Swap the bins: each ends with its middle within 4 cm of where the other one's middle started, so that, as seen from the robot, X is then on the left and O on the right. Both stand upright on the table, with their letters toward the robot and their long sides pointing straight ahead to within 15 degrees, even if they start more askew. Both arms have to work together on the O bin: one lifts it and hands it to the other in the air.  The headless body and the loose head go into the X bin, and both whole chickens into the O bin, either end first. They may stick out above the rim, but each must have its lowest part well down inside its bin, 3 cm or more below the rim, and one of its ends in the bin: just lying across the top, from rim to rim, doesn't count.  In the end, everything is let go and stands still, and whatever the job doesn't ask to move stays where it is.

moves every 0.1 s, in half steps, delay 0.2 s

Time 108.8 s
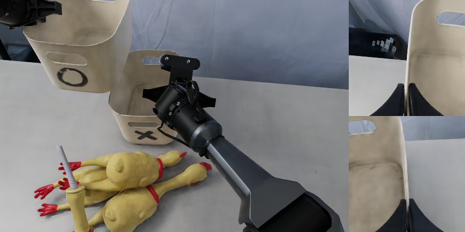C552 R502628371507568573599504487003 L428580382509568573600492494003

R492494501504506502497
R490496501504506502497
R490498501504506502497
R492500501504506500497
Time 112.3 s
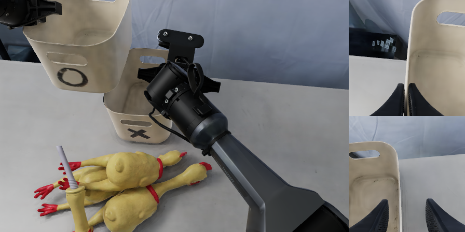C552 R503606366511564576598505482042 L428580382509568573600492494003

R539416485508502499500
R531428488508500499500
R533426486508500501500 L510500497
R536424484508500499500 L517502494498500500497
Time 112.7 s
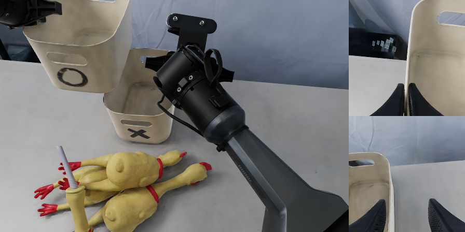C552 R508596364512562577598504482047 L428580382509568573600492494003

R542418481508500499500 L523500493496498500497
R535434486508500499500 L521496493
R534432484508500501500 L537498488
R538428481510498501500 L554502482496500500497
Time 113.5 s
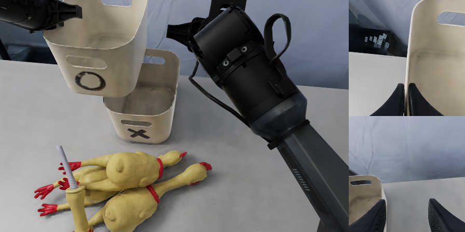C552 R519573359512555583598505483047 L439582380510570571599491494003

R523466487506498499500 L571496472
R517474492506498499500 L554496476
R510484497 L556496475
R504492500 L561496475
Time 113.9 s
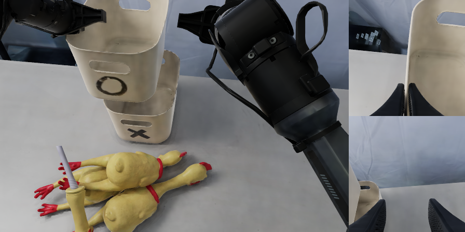C552 R523567357511553584598505483047 L451583377510570570599491494003

R502496502 L569496472
R502496502 L552496478
R502494502 L552496480502498502497
R500496502 L551496484504498502497
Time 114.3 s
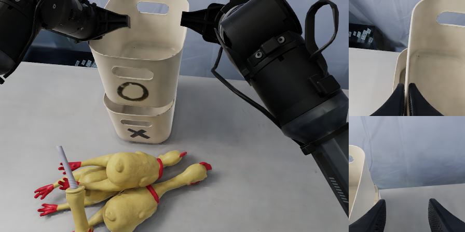C552 R523566356511552585599505484047 L462583374510570570599491494003

R500498500 L549498486506496503497
L545500489506498503497
L539502491506498503497
L522504497
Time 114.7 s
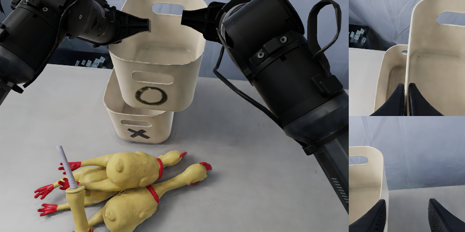C552 R523566356511551585599506484047 L471582370510569572599491494003

L516504502506498501497
L516502502506498501497
L516500502508498501497
L516496500508498503497
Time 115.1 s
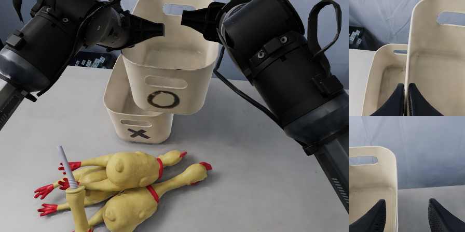C552 R523566356511551585599506484047 L476583369511567573599491494003

L518496500508498501497
L516494498508498501497
L514494500508498501497
L508492501506500501497
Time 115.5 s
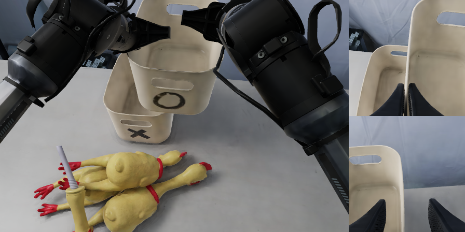C552 R523566356511551585599506484047 L479583369511565575599491494003

L502490502506500501497
L498492502
L498492502
L496490500
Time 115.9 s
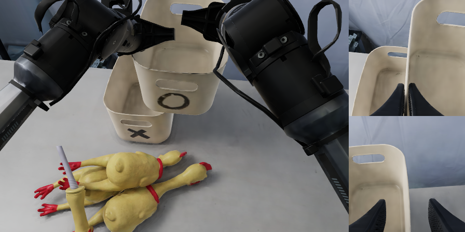C552 R523566356511551585599506484047 L481584369511564576599490494003

L496488500
L496488500
L498490498
L500492498
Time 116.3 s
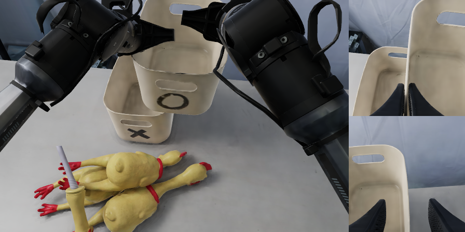C552 R523566356511551585599506484047 L481584369510564576599491494003

L502494498
L502498500
hold
hold
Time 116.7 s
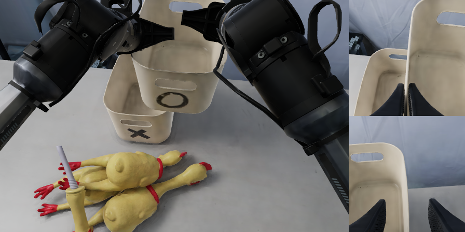C552 R523566356511551585599506484047 L481583369510563577599492494003

hold
R500506504
R501514506
R500530514496500502500
R500542520
R500534518
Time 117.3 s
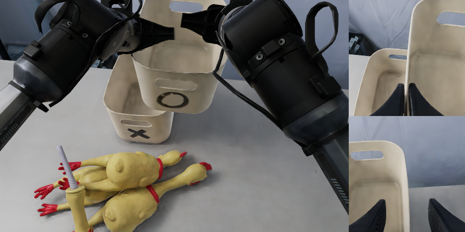C552 R523567357510552585599505485047 L481583369510563577599491494003

R498540518496498504500
R496540519496498504500
R498540518496498504500
R496536517495500505500
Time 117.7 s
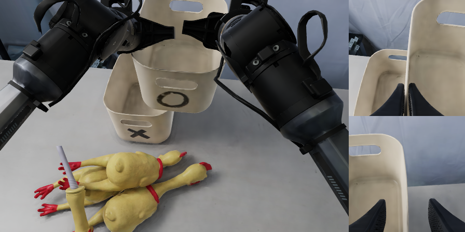C552 R524572359510552585599505485047 L481582369510563577599491494003

R493534513495500505500
R495528511496500504500
R495526511
R495528511
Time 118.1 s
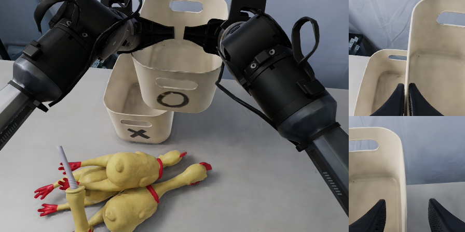C552 R524576361509554584599506485047 L481582369510563577599491494003

R495528511496500504500
R497526510
R497520508496500502460
R497518506496500502460
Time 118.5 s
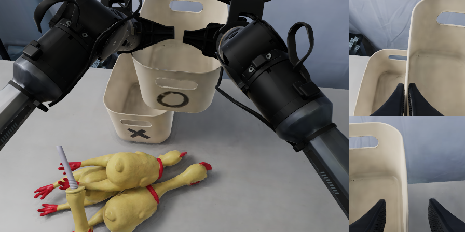C552 R524578362508554584599507486047 L481582369510563577599491494003

R496516504496500502468
R496514504496500502488
R498514504
R498514504
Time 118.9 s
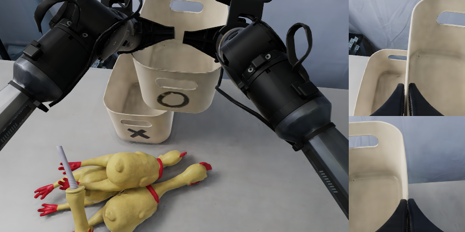C552 R524579362508554584599507486003 L481582369510563577599491494003

R498514504
R498512504
R498508504
R500506502
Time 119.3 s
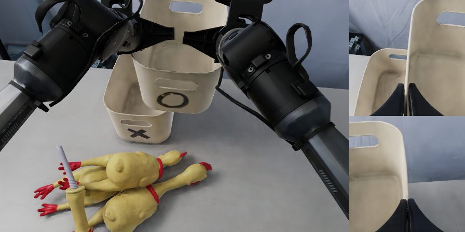C552 R524580362507555583599508486003 L481583369510563577599492494003

R502504500 L502496498
R502504500 L502496498
R502504500 L502496498
R502504500 L502496498
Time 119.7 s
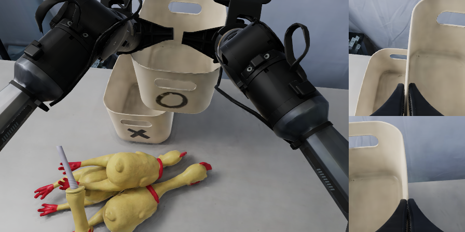C552 R523580363507555583599508486003 L480583369509563577600492494003

L502498498
hold
L502498498
L502496498
L502494498
L502494500
L502494500
L502494498
L502496498
L502496500
L502496500
L502496500
hold
L500496500
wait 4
L500498500500500500540
L500498500500500500540
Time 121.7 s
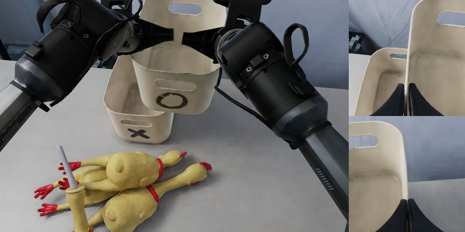C552 R523581363507555583599508486003 L480583369509563577600492494003

R500496500 L498506500498500502528
R492468501508496503498 L491536505491496507509
R490456501513494505498 L491548507489496507500
R490458501513494505498 L491546505489496507500
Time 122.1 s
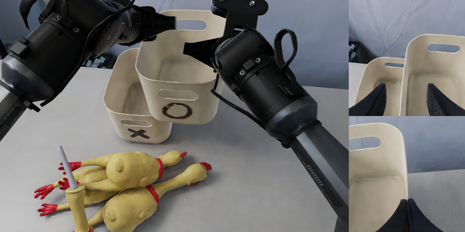C552 R525587362511560579598505483003 L482576368513558580599488492042

R492464501511496505498 L493540505491498507500
R494474501506498503498 L494526503493498505500
R498488500 L496512500
L495490493
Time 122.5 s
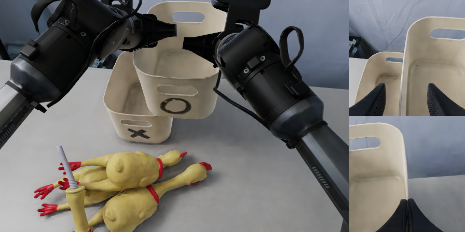C552 R524583363509557582599507485003 L482581369511562578599490493042

R500504498 L496472484
R500504498 L493454460500500496500
L491440441499500494500
L490434433499500492500
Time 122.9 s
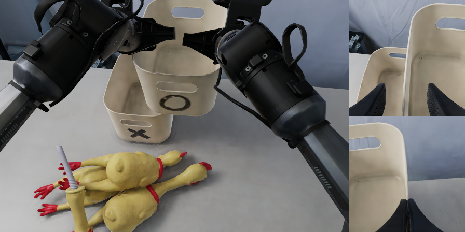C552 R524581363508556583599508485003 L480582368509564576600492495042

R508502497 L495448420497502490500
R515500494496500498498 L498466412495502491500
R523500493494500499498 L501478403493502491500
R521504493494502499498 L502484431495500493500
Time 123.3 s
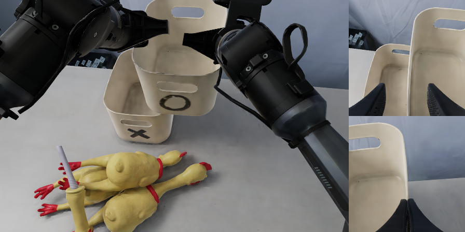C552 R524581363508556583599507485003 L478574358510565576599490496042

R539506489490504499498 L496492432493500493500
R556506483488504497498 L491502426491500495500
R572506480486504498498 L486510413489500495500
R557508485488504497498 L492504434493500495500
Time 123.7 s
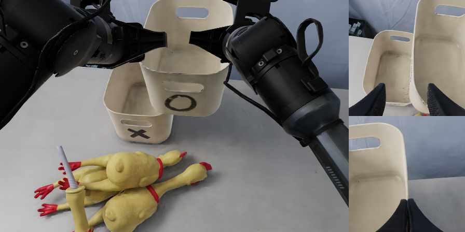C552 R528580362508558581599507485003 L478573346512568573599487496042

R557520485490504499498 L485510439494498497508
R562530483492504499498 L476520436492498497508
R572538482492504499498 L467532427490498499500
R553528490 L476520446494498499500
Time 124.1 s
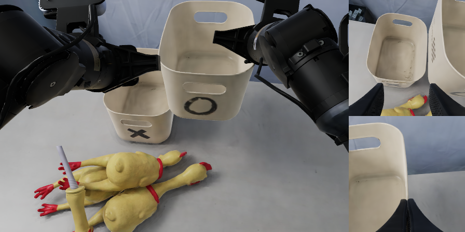C552 R538580359511562578598505483003 L476576335512572569599486498048

R544538495 L476524450494498499500
R538552498500502500498 L472532447492498499500
R542568497 L467542439490498499500
R532554498 L477526454494498499500
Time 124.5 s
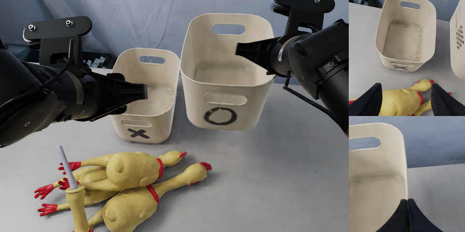C552 R547585356513564576598503481003 L471582326510576564599487500050

R529556503 L479530456494498499507
R527560505502504502498 L478538452492498499507
R527572507 L471550445488496499500
R521558506 L481534460492498499500
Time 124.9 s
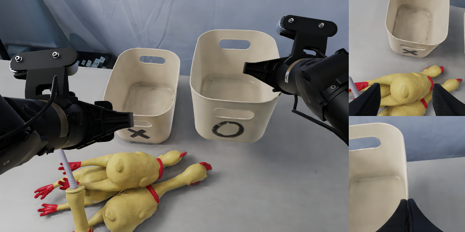C552 R552595355513564576598503481003 L466589318508579560599488503055

R519562508502502500498 L483536460492496499500
R517572510 L481544454492496499500
R518588512502502502498 L474556447490496501500
R513574511 L481538462492498499500
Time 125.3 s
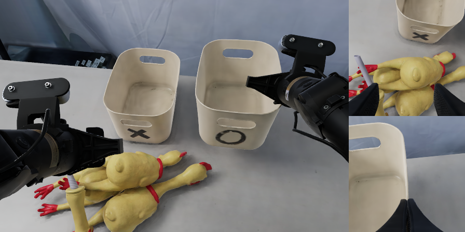C552 R556603356513563577598504480003 L461597311505583556599491506056

R511568509500500500498 L482538466494498499500
R511564509 L479546462492496499500
R513570509500498502498 L477560454490496499500
R511558505 L486542467492498499500
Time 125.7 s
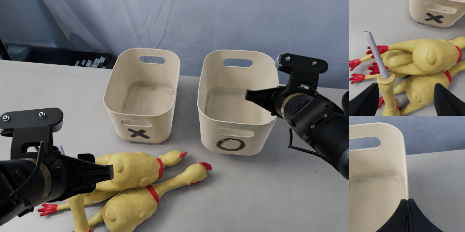C552 R557613357513561578598504480003 L456606304501586550599494509056

R510554501496498502498 L489542471492498499500
R508548501 L491542475492496497500
R508546499 L489546475492496497500
R508544499496500500498 L492540479494496497500
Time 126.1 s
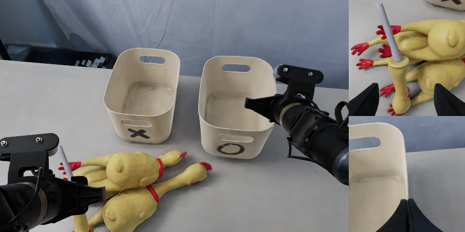C552 R558619358511560579598505482003 L452614298496589545599498512056

R510542497 L496532482496498496500
R510534497 L501518488
R509530495 L503514494498500496500
R511530495494502501498 L506514497
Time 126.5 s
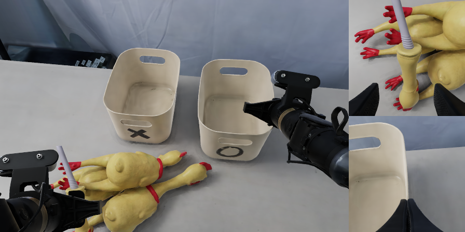C552 R558623359509559580599505485003 L449622294494591540599501514056

R511530495494502501498 L504516498498498496500
R511530495494504499498 L504518498
R511530495494504499498 L502520500496498498500
R511530495494504499498 L502522500
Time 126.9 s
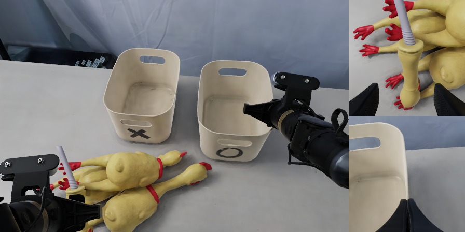C552 R557623359508559580599506486003 L449624294494592540599501514056

R511530493494504501498 L502520500496498498500
R511528493494504501498 L504514500
R511528495494504501498 L504508500
R513526494494504499498 L504504500
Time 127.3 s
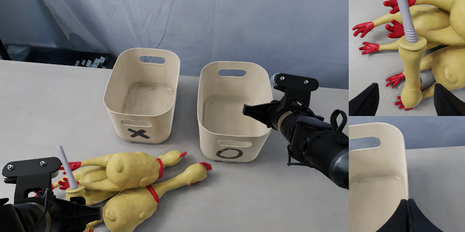C552 R557624359508559580599506486003 L448626294493592538599501515056

R513526494494506499498 L504504500
R513526494494506499498 L504504500
R513522494494504499498 L504504500
R511520495496502496498 L504504500
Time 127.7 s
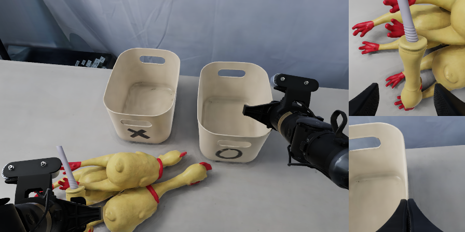C552 R557625359507559580599507486003 L448627293493592538599501515056

R507518495 L502504502
R507516495 L502502502
R507512495
R505512495
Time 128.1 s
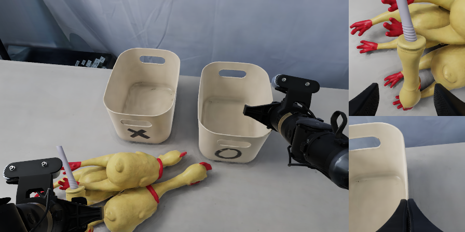C552 R558625359507560580598508485003 L449627294494593537599500515056

R506510497
R504510498
R504508498
R504508498
R504508498
R504508498
R504508498
R504506498
R504506498
R504506498
R502506498
R502504498
R502504498
hold
R502504500498500498540 L501514508
R500502500500500498540 L504528518
R494494503503502506528 L503548528502500500500
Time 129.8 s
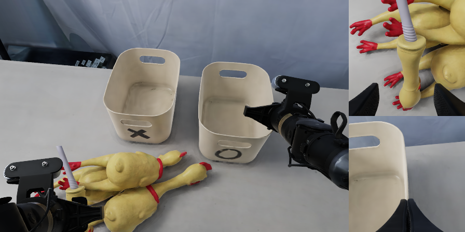C552 R559627358509561579599505485008 L449627294494593537599500516056

R485484506506504515508 L502562532
R484470504507500511500 L498564532
R484456500507498505500 L494558531
R485438492505496495500 L493544525
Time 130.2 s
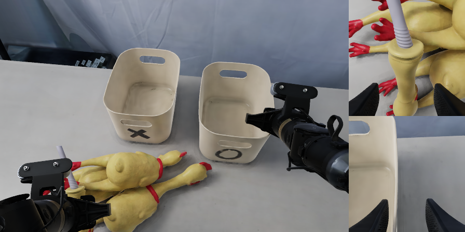C552 R561631357512563577599501484042 L450635297494593537599500516056

R484422484507494489500 L494534519
R483414478504492485500 L495522513
R483412474502490484500 L495514509
R478418468496488486500 L493508505502500502460
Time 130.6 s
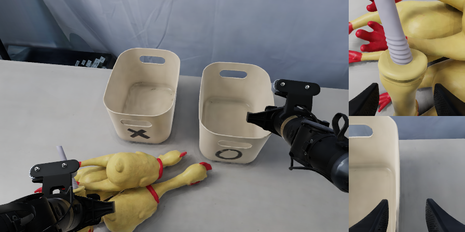C552 R560625355513563577599497486042 L450643301495593537599499516056

R476420467495486491500 L492504503502500502460
R472422465495480493500 L492502501500500504460
R468424463493474493500 L494502501500502504476
R467424458491470495500 L494502501500502504481
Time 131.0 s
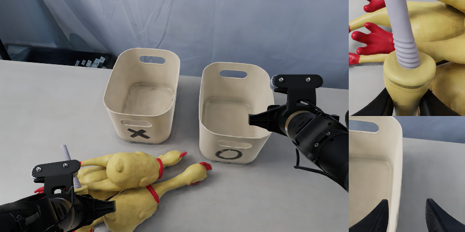C552 R559618348515567573599487492042 L450644302495592538599499517022

R464426452492466497500 L494502501500502502481
R466428450494462499500 L494472501500500502481
R468432449494462501500 L496442498
R478442464500472502500 L498438500
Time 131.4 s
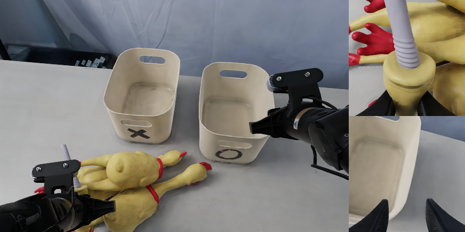C552 R554611340506574567598483511042 L450644302494592538599499516019

R480448470502474502500 L500426498
R481452472504474504500 L500418496
R482456468502470502500 L499406494
R486460480504478504500 L501430494
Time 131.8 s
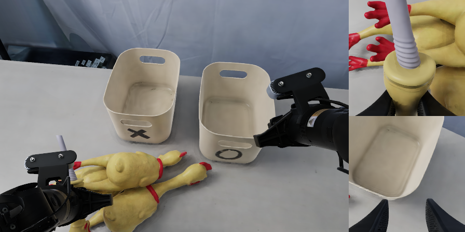C552 R551607332495578562594483529042 L449635303493592539599501516019

R483466472504472504500 L501438492
R480468464506468503500 L501442492
R482470468506472503500 L501450494
R482476470506474503500 L501468494
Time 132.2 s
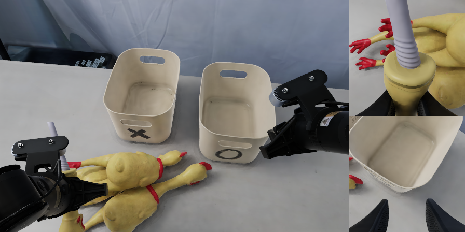C552 R548605326485580558589485544042 L449624303492592538599501517019

R485478474506476503500 L501482494
R485480474508478503500 L503486494
R485478478508482503500 L504486496
R488478483508486503500 L504486496
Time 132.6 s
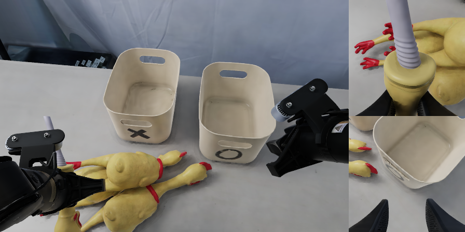C552 R546605320475580554580486558042 L449621302492592538599502517019

R490478487506488503500 L504488496
R492480487506490503500 L504490496
R492480487507490505500 L502494498
R490480487509490505500
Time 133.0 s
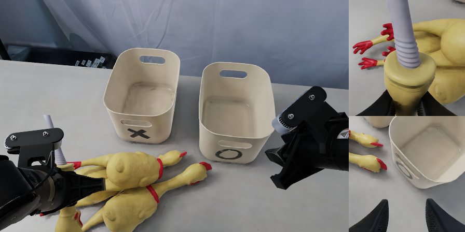C552 R544605317470580552575486565042 L449620302493592538599500516019

R493478493508494503500
R496476498508498503500
R498476502506502503500
R498478502506502503500
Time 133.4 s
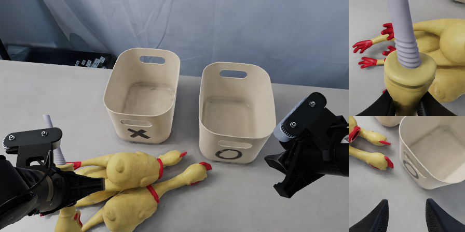C552 R543605314466580550571487569042 L450619302494592538599500517019

R496478502506502503500
R498476504508502503500
R498480504506502503500
R498484504506502501500
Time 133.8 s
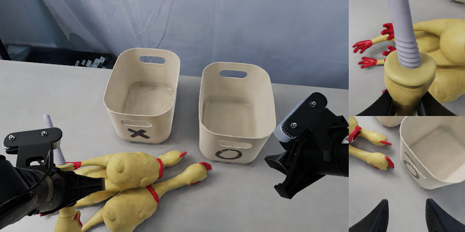C552 R543605314466579550571487570042 L450619302494592538599500517019

R501490506
R501492506
R501494506
R500496504
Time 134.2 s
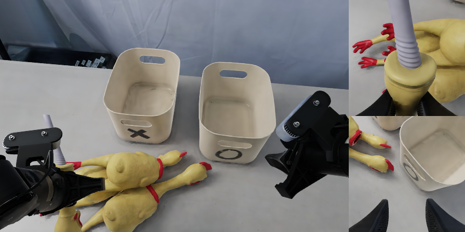C552 R543603314465578552571486569042 L450619302494592538599500517019

R498496502
hold
hold
hold
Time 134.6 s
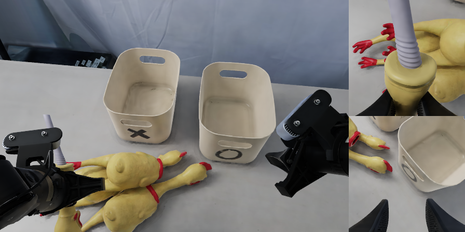C552 R543603315466578553571485569042 L450619302494592538599500517019

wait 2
L503492512502502502490
L505486526
L510474549506504501490
L512470567509504505490
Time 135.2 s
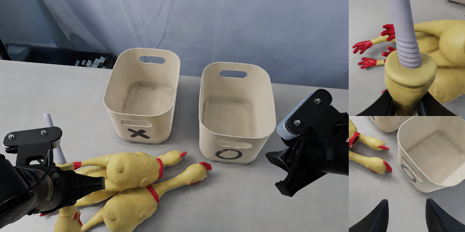C552 R543603315466578553571485568042 L450618303494592539599499517019

L514470573509506505490
L515468577509506505490
L515468581509506507490
L516466585511506507490
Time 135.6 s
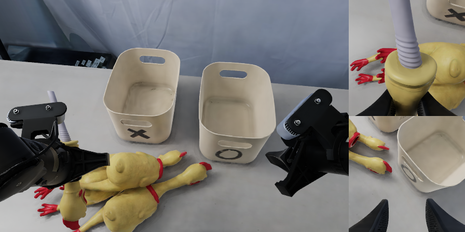C552 R543603315466578553571485568042 L452612312495590543599499515019

L509478561507506505490
L509480559507504507490
L510476567507504507490
L513470579509506507490
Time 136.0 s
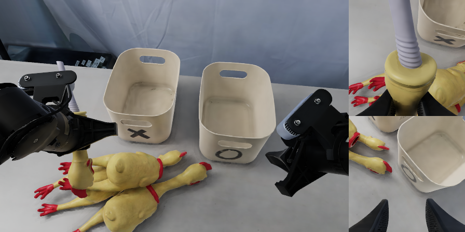C552 R543603315466578553571485568042 L454606324495588547599499513019

L507480562507504505490
L507482562507504507490
L510480569507504507490
L513476581509506507490
